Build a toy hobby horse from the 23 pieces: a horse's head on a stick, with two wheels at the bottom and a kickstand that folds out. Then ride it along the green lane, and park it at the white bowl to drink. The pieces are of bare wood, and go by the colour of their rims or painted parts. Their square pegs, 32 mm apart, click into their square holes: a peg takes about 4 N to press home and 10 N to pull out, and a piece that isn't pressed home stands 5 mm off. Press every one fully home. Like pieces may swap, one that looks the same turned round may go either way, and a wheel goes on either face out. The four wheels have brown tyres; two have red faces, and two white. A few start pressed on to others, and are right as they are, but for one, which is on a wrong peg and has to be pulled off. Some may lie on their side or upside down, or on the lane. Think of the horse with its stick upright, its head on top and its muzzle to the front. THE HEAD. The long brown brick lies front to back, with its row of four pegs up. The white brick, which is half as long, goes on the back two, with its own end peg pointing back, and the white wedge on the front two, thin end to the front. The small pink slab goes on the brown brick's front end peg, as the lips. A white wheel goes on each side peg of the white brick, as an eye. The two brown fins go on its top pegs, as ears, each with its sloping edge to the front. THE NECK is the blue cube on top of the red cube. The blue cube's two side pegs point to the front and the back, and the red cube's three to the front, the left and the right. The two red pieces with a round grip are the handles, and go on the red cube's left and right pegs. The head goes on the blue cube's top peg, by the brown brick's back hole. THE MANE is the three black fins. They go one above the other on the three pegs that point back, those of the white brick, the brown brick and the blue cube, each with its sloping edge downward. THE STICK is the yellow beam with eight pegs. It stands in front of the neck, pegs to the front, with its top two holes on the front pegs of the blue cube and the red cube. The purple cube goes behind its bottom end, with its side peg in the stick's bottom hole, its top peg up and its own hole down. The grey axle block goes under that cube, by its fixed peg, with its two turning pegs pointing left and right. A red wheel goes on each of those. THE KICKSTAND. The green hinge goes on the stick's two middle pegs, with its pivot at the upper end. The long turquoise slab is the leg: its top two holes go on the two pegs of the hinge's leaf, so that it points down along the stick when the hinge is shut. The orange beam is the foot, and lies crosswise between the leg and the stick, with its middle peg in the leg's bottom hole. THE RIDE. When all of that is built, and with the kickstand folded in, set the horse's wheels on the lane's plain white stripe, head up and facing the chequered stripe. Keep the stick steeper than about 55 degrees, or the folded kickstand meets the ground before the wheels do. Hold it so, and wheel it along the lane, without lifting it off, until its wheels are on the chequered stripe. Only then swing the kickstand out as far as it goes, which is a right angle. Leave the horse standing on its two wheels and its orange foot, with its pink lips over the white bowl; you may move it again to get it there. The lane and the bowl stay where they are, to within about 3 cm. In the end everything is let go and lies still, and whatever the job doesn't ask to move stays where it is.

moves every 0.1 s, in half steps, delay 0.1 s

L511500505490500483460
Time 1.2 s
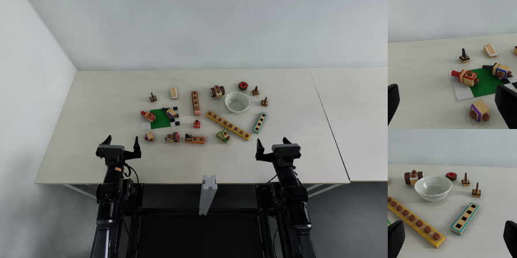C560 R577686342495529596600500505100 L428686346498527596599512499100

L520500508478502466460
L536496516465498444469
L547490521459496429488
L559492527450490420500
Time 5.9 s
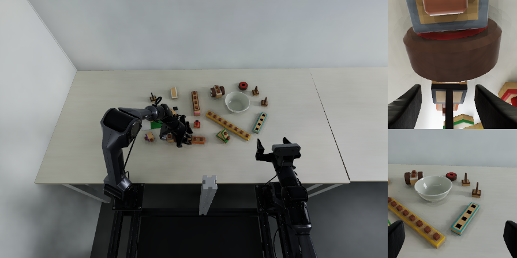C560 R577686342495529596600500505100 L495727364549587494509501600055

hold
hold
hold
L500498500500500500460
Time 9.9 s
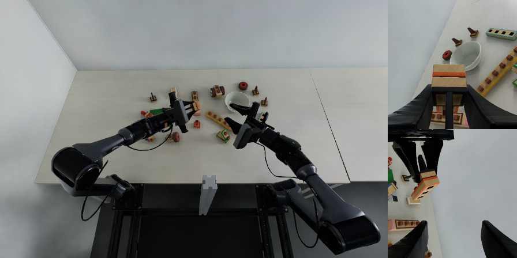C560 R530658357428516567522413543053 L501671372574533558526566429030

R449526473500464486500 L539468416554554518490
R461518479502470489500 L529474430543542512490
R470512482501476492500 L523478442535534507490
R480504489501484494500 L513482464521520502490
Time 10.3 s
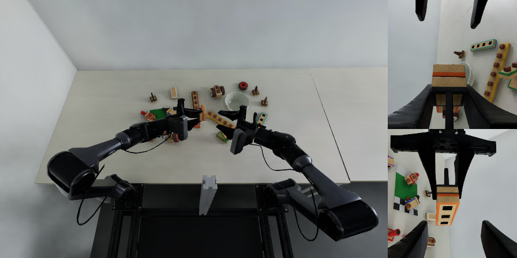C560 R522664352417523551505412548053 L507668359586528542498586449030

R489498495500492497500 L508484480512512499490
R494494499 L505484489506506498490
R496494501 L504486492
R496494501 L503486493
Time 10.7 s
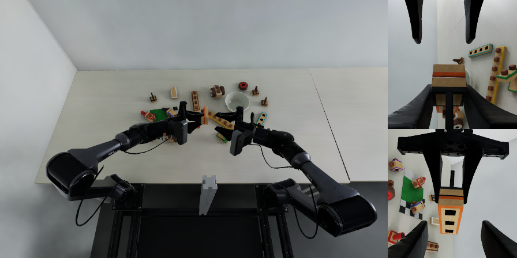C560 R521665351416525549502412548053 L508668357588527540495588452030

R497494502 L502486496
R497496502 L502488496
L503490498
L502492499
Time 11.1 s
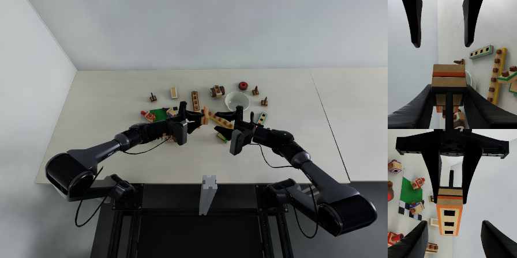C560 R520664352416525548502412548053 L508667356588526539495588453030

L501494502
L501496502
hold
hold
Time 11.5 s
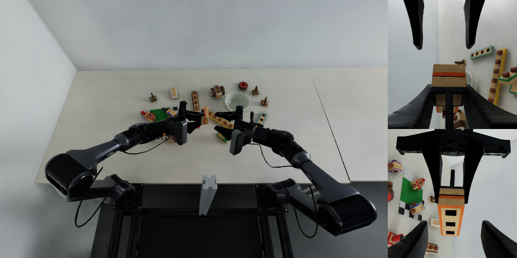C560 R520664352416525548502412548053 L508667356588526539495588453030

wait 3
R497504502500500503500
R492508506499500506500
R489510508500500507500
R487512509499500508500
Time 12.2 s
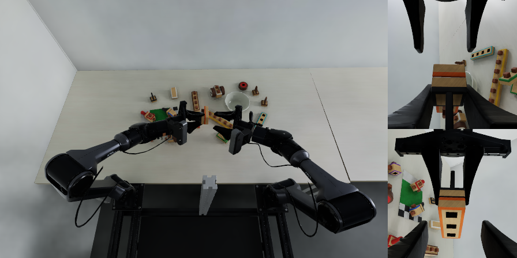C560 R519664352415523548503413548053 L508666356589525539495588453030

R479514512
R473514517
R471514518
R476510522
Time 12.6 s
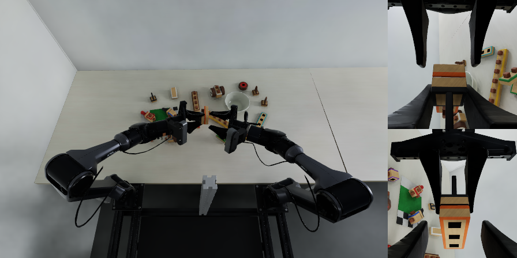C560 R514666354414521546505414550053 L508666356589525539495588453030

R484506519503506498500
R490504517503504498500
R496504512
R500502507
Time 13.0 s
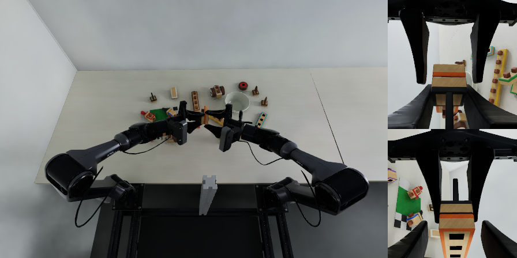C560 R511667356414521546505413549053 L508666356589525539495588453030

R503502505
R503502505
R503502505
R503502505
R503502505
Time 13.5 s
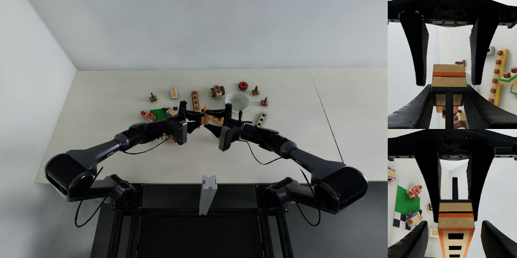C560 R511667356414521547505413549053 L508666356589525539495588453030

hold
hold
hold
hold
R500500500500500500460
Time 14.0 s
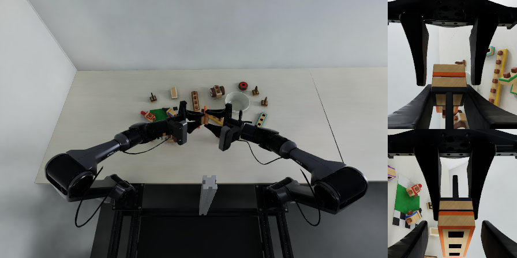C560 R511667357414521547505413549053 L508666356589525539495588453030

R500500500500500500460
R500500500500500500463
R500500500500500500470
R500500500500500500470
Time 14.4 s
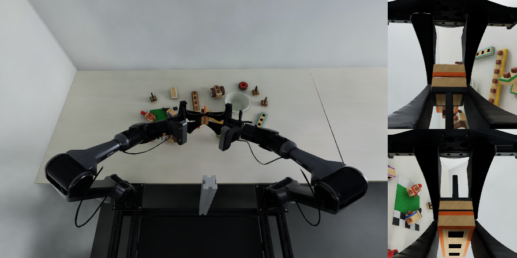C560 R511667357414521547505413548031 L508666356589525539495588453030

R500500500500500500470
R509504506499504498490 L489504508498494501490
R518508512499508498490 L477508519498490504490
R524512517498512497490 L469512525498488504490
R531516522497514495490 L459514529496484505490
R539522527494518495490 L449520536496480508490
R548526532493522493490 L442524543494474509490
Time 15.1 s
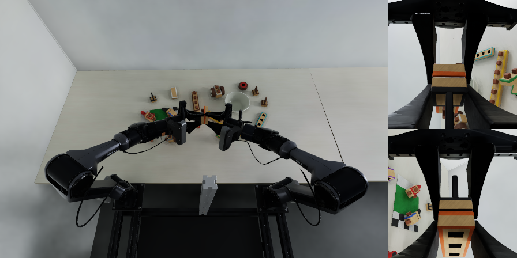C560 R511667356414520547506412548031 L508666356589524538495589454030

R554532538491524491490 L433528550495470511490
R562536542490528490490 L423532557494466512490
R563536544490528490490 L420532557494468512490
R565538542489530488490 L418534558495466513490
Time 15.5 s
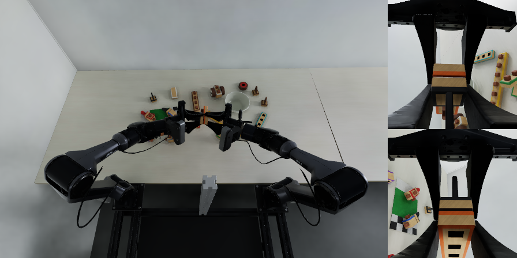C560 R513667358415520549507412547031 L504666359588525541497588453030

R536524519493516493490 L445520527496482508490
R489490478501490504490 L491500477500508500490
R471472462505480511490 L507490458501520494490
R462468453508474511490 L512488452501524494490
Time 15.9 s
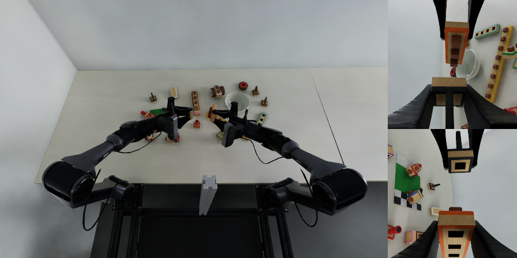C560 R517670361419525554506414550031 L498667361585527545497588453030

R472474464506482508490 L507496465499516496490
R485482476503488505490 L501502480499508498490
R494486487502494503490 L497506492
R495486489502496503490 L495508496
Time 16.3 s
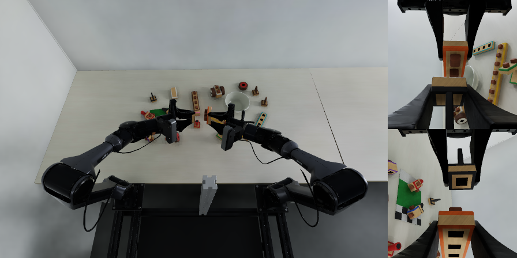C560 R514669357415523548505413549031 L499665357589524539497589454030

R497486492 L495510496
R497486492 L495510496
R498490494 L497508495
R497492495 L498504497
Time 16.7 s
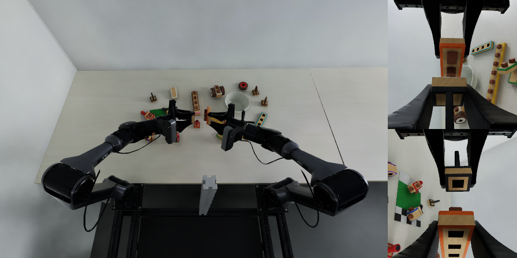C560 R514668357415522548505413549031 L499666357589524539496588453031

R498496497
hold
hold
hold
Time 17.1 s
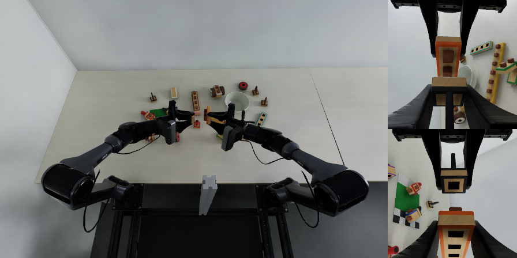C560 R514667357415521548506413548031 L499666357589525539496588453031

R520518525505510489490
R539536548508520477490
R572564574513532459490
R598588593514540444490
R619600592510542434490
R631604584506542429490
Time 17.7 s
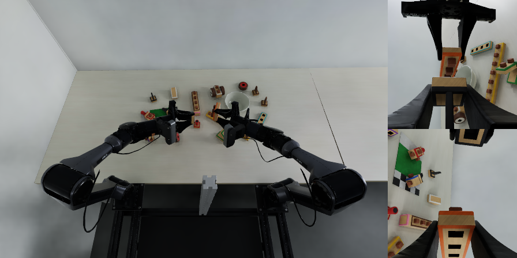C560 R524676367428533561493409541031 L499666357589525539496588453031

R642604566501538428490
R647604552497534426490
R655604532488528425490
R658604515480526423490
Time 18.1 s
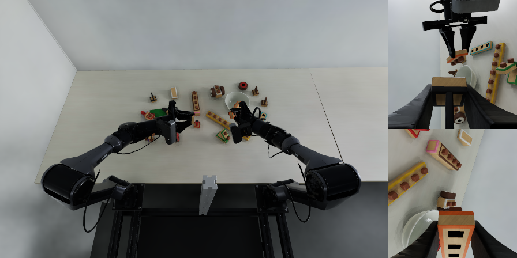C560 R549692378463556574463418544031 L499666357589525539496588453031

R662600493473522424490
R660596477467516423490
R661590457460512426490
R659584441453510428490
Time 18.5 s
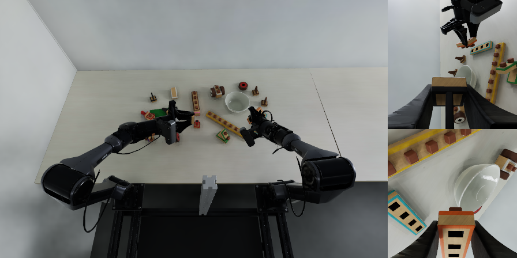C560 R574706376497575567440445559031 L499666357589525539496588453031

R650580418443504433490
R640576403437504439490
R608568414446502455490
R581562428457502467490
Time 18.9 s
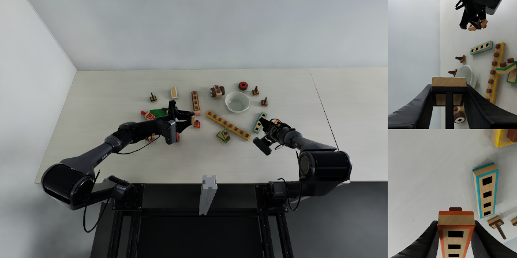C560 R595716364525587543430485570031 L499666357589525539496588453031

R548554451472500481490
R531550464482502488490
R516542474488502494490
R511534477489502495490
